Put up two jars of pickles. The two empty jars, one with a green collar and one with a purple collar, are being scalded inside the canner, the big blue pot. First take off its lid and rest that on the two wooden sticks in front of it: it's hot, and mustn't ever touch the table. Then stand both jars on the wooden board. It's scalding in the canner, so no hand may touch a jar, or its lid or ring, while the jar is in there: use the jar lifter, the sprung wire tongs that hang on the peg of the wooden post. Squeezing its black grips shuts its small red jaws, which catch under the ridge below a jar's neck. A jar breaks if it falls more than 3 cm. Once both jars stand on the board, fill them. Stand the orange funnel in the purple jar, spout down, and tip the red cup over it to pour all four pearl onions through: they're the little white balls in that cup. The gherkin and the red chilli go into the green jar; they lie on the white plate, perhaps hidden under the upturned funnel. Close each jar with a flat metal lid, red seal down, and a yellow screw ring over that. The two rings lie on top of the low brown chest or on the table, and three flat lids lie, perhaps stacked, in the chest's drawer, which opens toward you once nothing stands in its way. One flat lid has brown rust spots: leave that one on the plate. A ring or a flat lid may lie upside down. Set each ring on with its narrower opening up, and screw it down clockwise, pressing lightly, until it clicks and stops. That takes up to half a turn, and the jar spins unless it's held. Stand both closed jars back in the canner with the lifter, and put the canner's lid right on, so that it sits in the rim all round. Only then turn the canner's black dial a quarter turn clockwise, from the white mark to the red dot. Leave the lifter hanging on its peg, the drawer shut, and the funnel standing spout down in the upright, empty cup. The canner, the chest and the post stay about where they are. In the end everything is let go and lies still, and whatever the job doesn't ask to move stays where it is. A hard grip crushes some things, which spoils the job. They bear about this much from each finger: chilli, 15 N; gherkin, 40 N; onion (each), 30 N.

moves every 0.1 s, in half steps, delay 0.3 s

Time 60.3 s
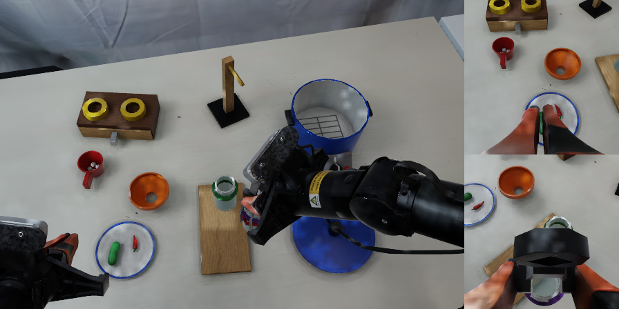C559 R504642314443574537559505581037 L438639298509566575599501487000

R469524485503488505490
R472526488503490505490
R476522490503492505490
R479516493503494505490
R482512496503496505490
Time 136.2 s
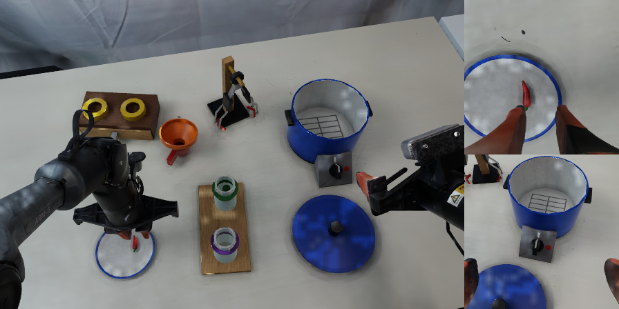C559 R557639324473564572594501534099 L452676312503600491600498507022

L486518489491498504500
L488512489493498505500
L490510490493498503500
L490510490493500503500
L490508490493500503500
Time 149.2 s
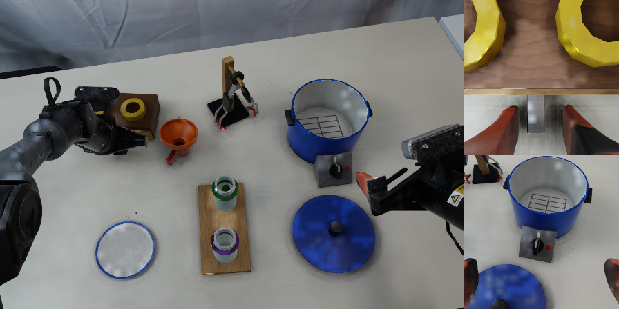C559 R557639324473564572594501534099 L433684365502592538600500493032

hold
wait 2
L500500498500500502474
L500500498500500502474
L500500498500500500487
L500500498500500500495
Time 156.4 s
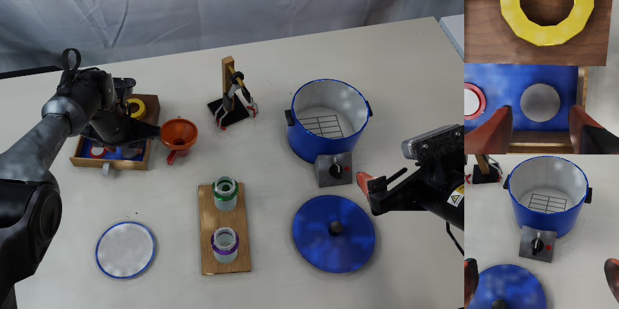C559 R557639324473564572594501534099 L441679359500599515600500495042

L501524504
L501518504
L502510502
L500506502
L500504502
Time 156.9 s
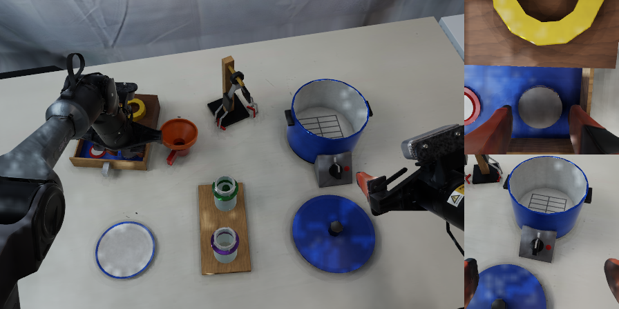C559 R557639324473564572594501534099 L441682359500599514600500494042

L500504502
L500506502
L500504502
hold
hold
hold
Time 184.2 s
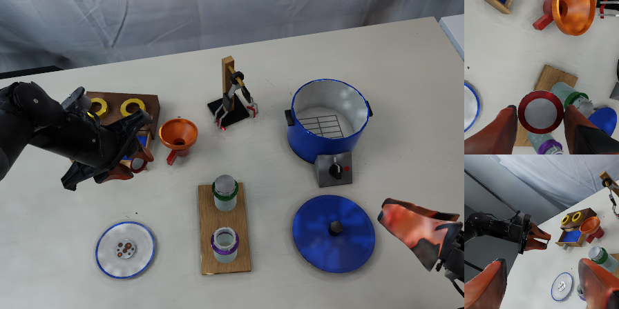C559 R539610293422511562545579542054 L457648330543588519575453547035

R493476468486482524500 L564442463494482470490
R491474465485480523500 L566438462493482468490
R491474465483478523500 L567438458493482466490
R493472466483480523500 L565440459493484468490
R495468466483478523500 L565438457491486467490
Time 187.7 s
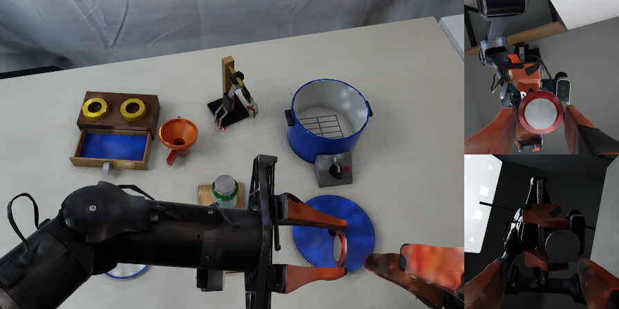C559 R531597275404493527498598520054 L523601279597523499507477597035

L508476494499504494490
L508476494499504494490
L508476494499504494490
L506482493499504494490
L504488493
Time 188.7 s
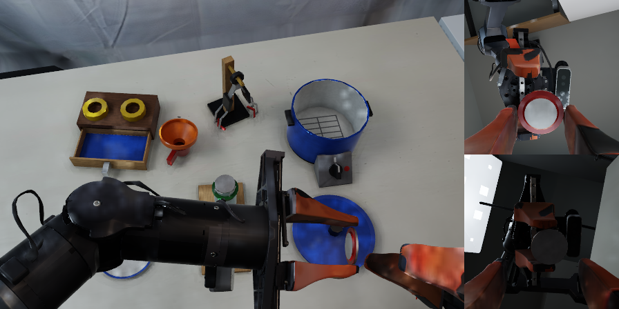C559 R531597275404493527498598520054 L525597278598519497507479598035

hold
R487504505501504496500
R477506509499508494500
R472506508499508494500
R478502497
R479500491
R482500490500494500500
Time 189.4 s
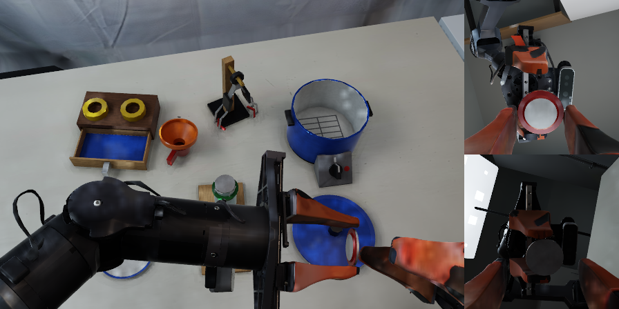C559 R530598277405495532502598521054 L525597278598518496507479597035

R479500493
R479500493500494500500
R477498491500492500500
R480498489500492500500
R486498489500492502500
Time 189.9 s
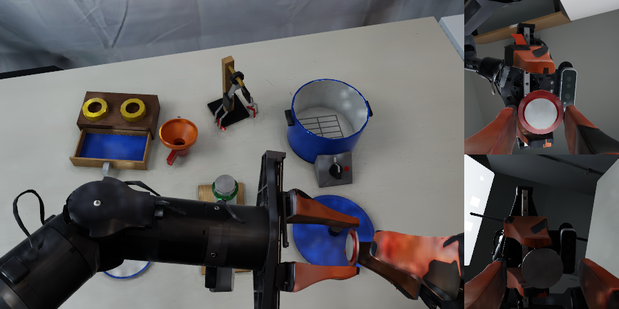C559 R526598278406496534503598521054 L525597278598518496508479597035

R491496486502492502500
R494496488502494502500
R496498491
R496498491
R496498489500494502500
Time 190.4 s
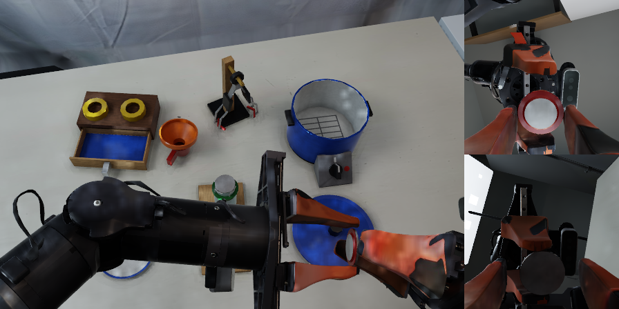C559 R524598279406496534504598521054 L525597278598518496508479597035

R496500491
R499500496
hold
hold
R501502504
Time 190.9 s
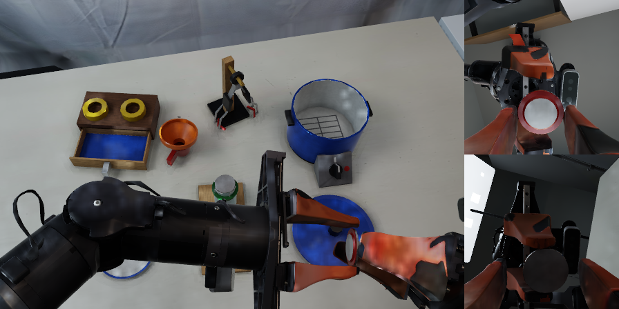C559 R523597278405496532503598521054 L525597278598518496508479597035

R501502506
R501502504
R501502504
hold
hold
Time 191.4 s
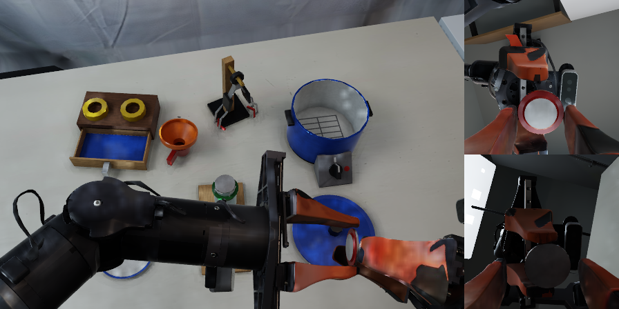C559 R523597277405496531502598521054 L525597278598518496508479597035

R500502500498500500470
R498502498498500500470
R498502498498500500483
R498500498500498500490
R498500498500498500490
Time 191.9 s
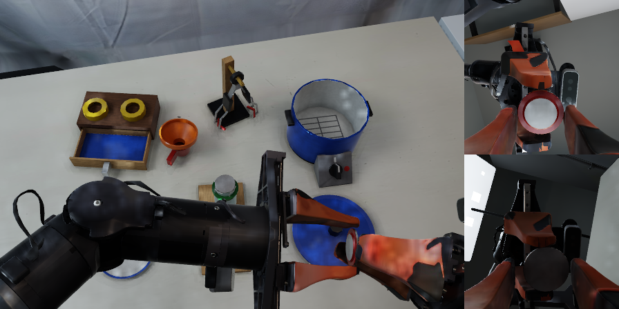C559 R523598278405496532502598521035 L525597278598518496508479597035

R500500498500500500490
hold
hold
hold
hold
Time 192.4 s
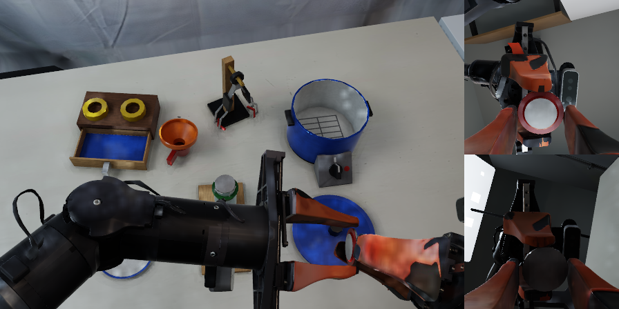C559 R523598278405496532503598521035 L525597278598518496508479597035

L500500498500498502516
L500500498500498502516
L500500500500498500511
L497498503
L497498503
hold
R513508497501500494490
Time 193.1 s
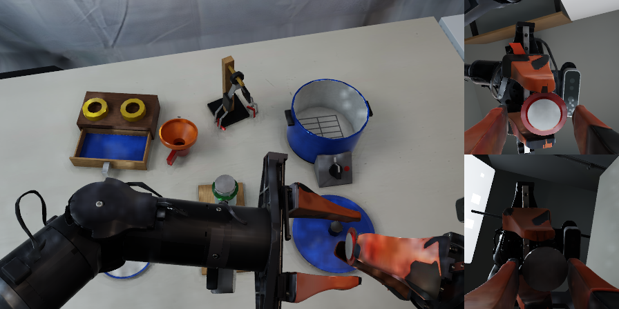C559 R523598278405496532502598520035 L525597278598519496508479598050

R517508496503498495490
R533510501504502493490
R516520518508504481490 L469496501502500500500
R498532528511506472490 L439494505503498503500
R488524528512506476490 L443496499
R478528526509500471490 L445516506512498511508
R470536522510494465490 L445534518523494517508
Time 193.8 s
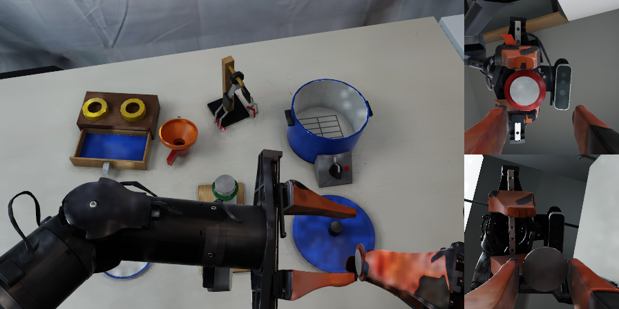C559 R526602276404504528511597522035 L523597279598519499506478597050

R466542523509490459490 L442550530534488524500
R465546527512490456490 L443556534539488527500
R465548529514490454490 L446558539539488529500
R465544535514492456490 L445558545540486532500
R465542535514490458490 L442558546540488534500
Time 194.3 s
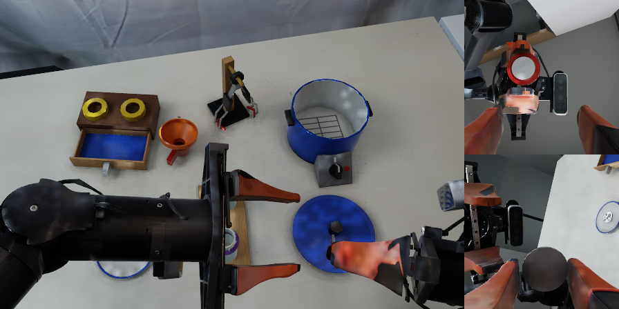C559 R522611280407526525532590528035 L510601283596527507502466594057

R464542533513486460490 L442558546539490536500
R465546529511480459490 L442560548537492537500
R465548527512478458490 L440562548534494539500
R466548525513476460490 L440562548534496540500
R465548527513476460490 L438562547532498542500
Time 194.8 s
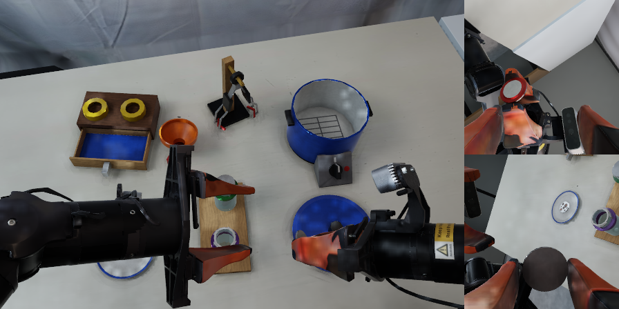C559 R516621286417552521556573539035 L499612292587543524505444583057

R475532519510482474490 L458544533522500530500
R476532517510480474490 L457546535520502531500
R473538519511478472490 L452554540519504535500
R476528515509482477490 L461548534516502528500
R475534519510480476490 L457552535515504532500
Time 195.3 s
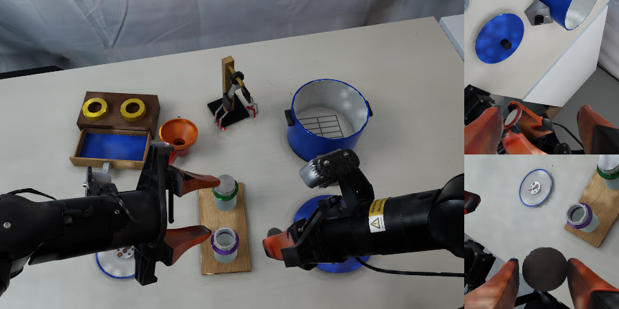C559 R511631291431572513567554551035 L488621300575555537518430569057

R471538520511476472490 L452558540516506537500
R476528517509480477490 L460548534511506531500
R474534517512478476490 L455552535513508534500
R471538518512476474490 L450556540514508536500
R476532515509480477490 L460546534512508529500
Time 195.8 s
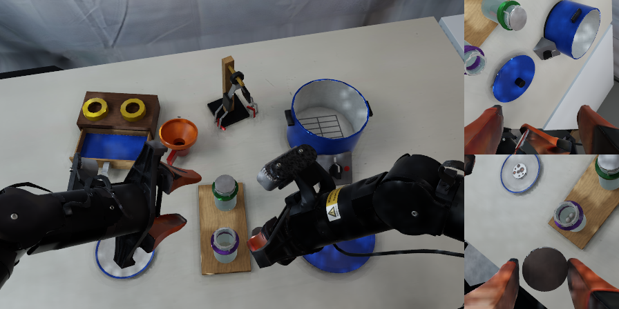C559 R507638295444582508568539562035 L479630307564565542533428560057

R475534519511478478490 L455550535511510533500
R470540522512474474490 L450556538512512538500
R476532517511478480490 L460546532509510533500
R473536519511476478490 L455546537510512535500
R471540520512472476490 L450550542510516537500
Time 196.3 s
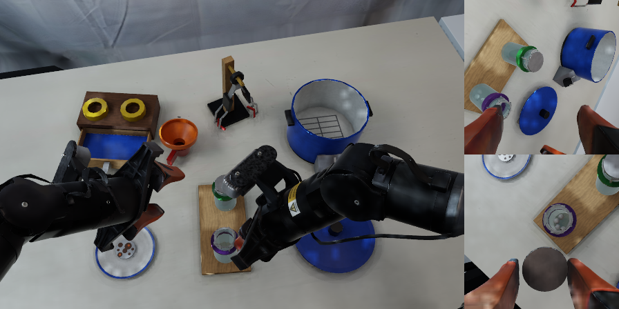C559 R502645299459591506562523575035 L470639314551573545553432551057

R474532517510478482490 L459540536507514530500
R475540519511476480490 L456540539509516533500
R471548520514472476490 L451544544510518537500
R476540517511478480490 L459536538508516528500
R483544511509484488490 L456540539507518532500
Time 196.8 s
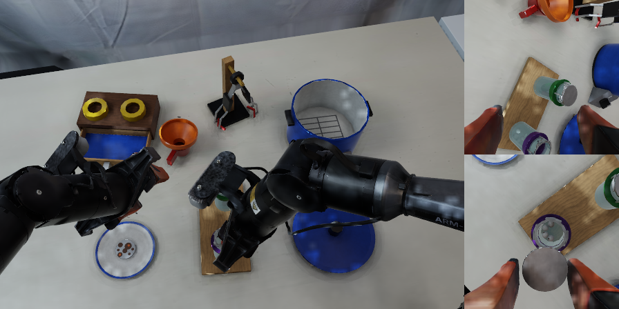C559 R498652303470595506553511584035 L462646320539580545568442544057

R489548504506490493490 L451544542509520535500
R489536502503494497490 L461536536506516528500
R489524502 L454540539507520530500
R492512500 L451544544507524534500
R492506500 L461536536506520528500
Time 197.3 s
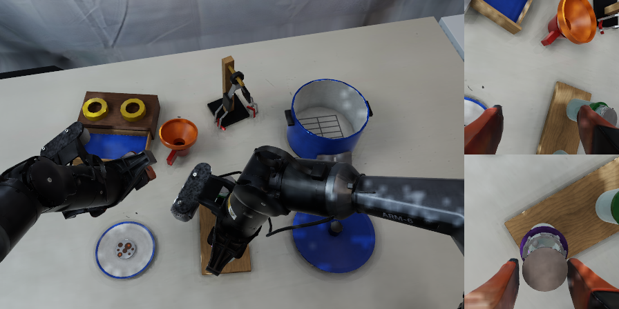C559 R495660305480598508544502590035 L453654326528585545583455533057

R492504500 L456538539506522530500
R492504500 L451544542505524534500
R494504501 L459536536504520528500
R496504501 L459536536504520528500
L461534534504520526500
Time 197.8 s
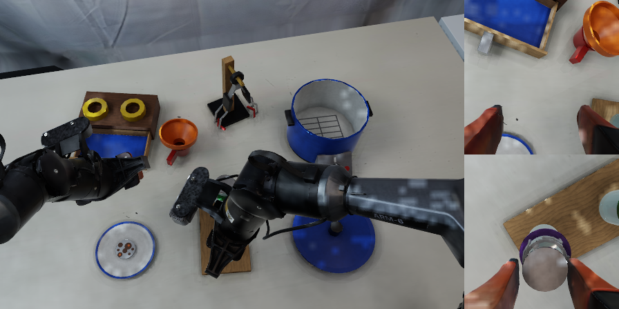C559 R495662305481598508543501590035 L445661333518588545594471520057

L461534536504522526500
L471526526502516519500
L476522523502514517500
L479520522503512515500
L476520523503512515500
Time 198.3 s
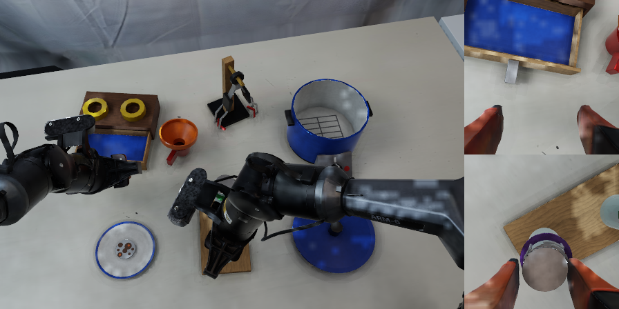C559 R494662306480598508543501590035 L438668339509589544599487507057

L479518520501512513500
L481514518502510511500
L484514517502510511500
L484514517502510511500
L483516519502510511500
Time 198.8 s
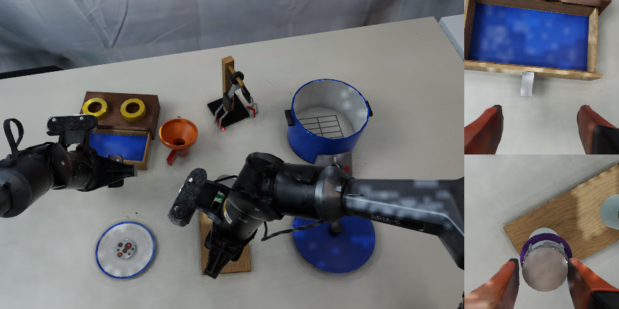C559 R494662306480598508543501590035 L434671341505589544600495500057

L486512515502508509500
L491508512501504504500
L496506509
L496504507
L496506507
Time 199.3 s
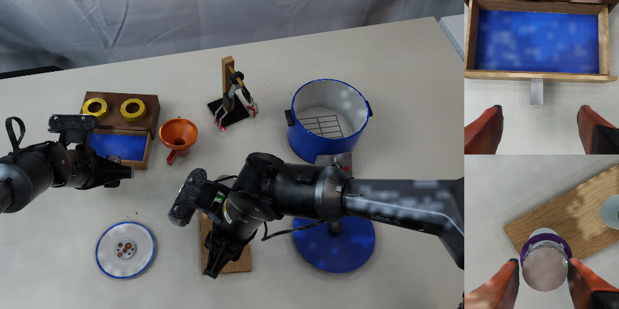C559 R494662306480598508543501590035 L432673343503590544600499495057

L496506507
L497504505
L499502504
hold
hold
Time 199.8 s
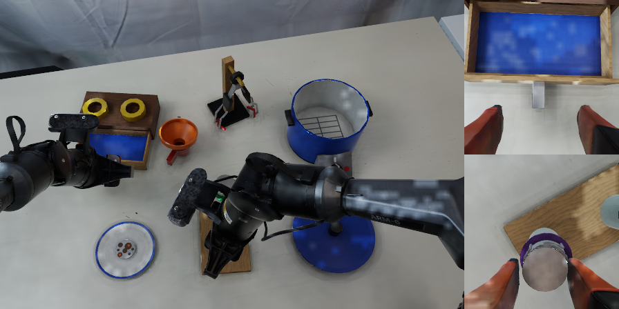C559 R494662306480598508543501590035 L432674344503590544600500495057

hold
R502500502
R501502504502500500490
R501502504
hold
R500502502
R500504500
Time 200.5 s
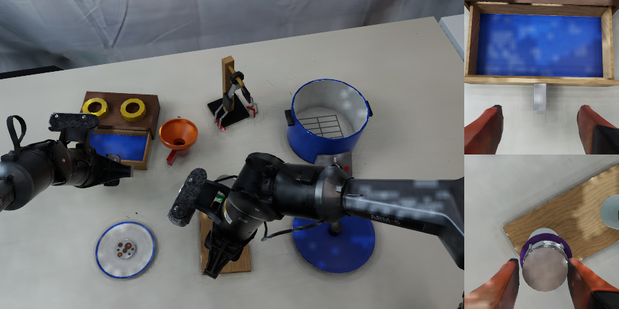C559 R494662306480598509542501591035 L431674344502589545600500494057

R500506500
R500508500
R500506502
hold
hold
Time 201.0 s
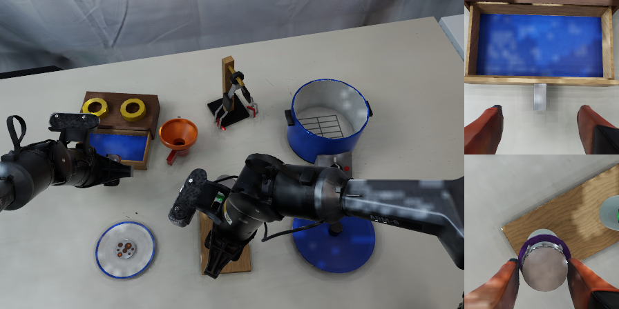C559 R494663306480598509542500591035 L431674344502589545600500494057

hold
R500502500500500500516 L499518504
R500502500500500500516 L498538508
R500502500500500500511 L500550510
L502552511
L501534504
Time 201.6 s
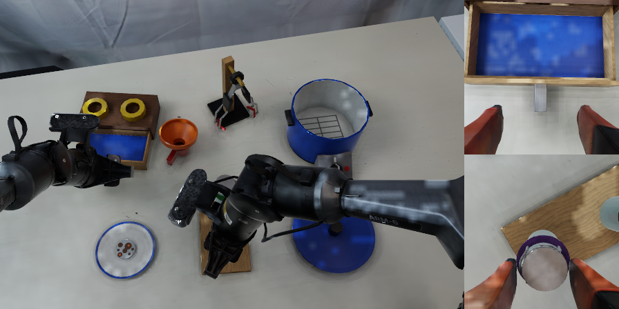C559 R494663306480597509542500591044 L431675345502589545600501494057

L502516502
R500484500 L500504498
R502468500
R521450505505506503500 L501502496
R541432511510514509500 L501502496
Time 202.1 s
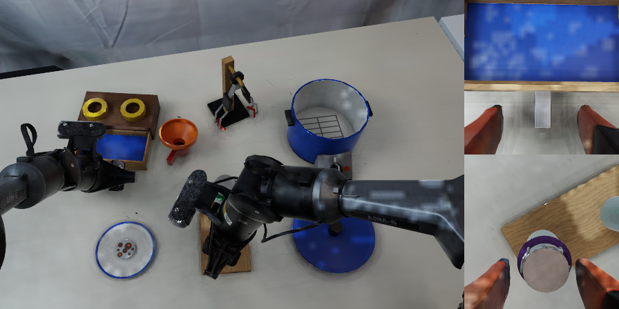C559 R494664306480598509542500591049 L431683347502589545600501493057

R542438514510516509500 L501502496
R559456520512522511500 L501502496
R575470523513526513500 L501502496
R567478521511524513500 L501502496
R566476525515524516500
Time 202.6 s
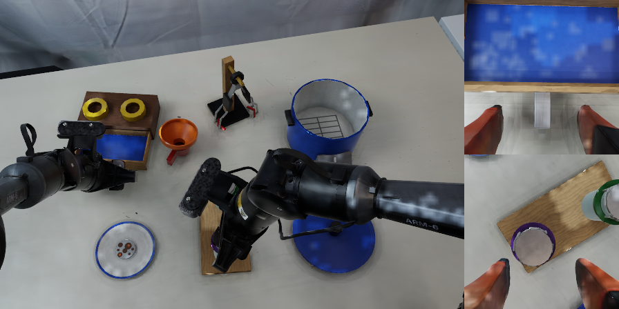C559 R498655307477596515547498588049 L431683347502589545600501494057

R568472528516526518500
R560474524515524516500
R564474525517524516500
R570472528518526519500
R562474524517524516500
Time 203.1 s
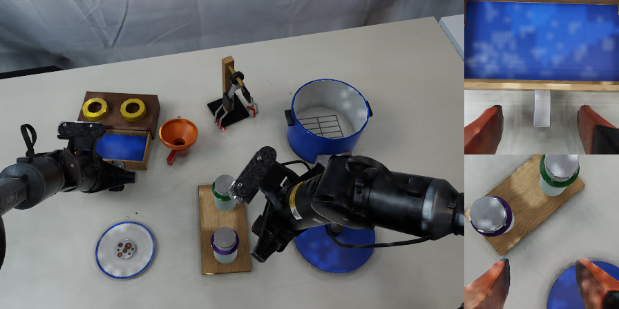C559 R513652310473592528561494579049 L431683346502589545600500494057

R564474525517524516500
R568472526518526519500
R562474524517524516500
R564474525517524516500
R570472526518526519500
